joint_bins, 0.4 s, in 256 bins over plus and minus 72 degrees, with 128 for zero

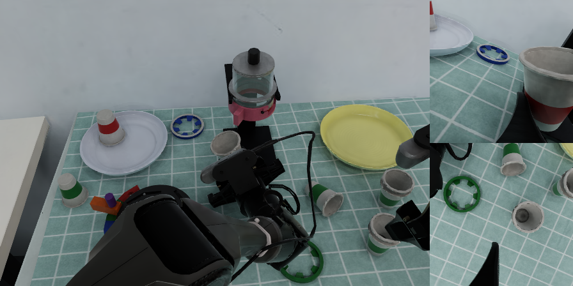R joints 16 78 -49 2 46 -12, 279 -204 154, 32 19 -93, 49 -87 -1, 87. L joints -52 147 -90 -82 -64 18, 474 40 46, 95 26 -18, 31 -89 33, 42. Camera 17 49 586, 68 4 -73, 1 -100 -4

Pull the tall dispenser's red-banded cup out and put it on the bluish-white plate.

158 154 128 113 98 147 225 146 129 116 115 128 122 80
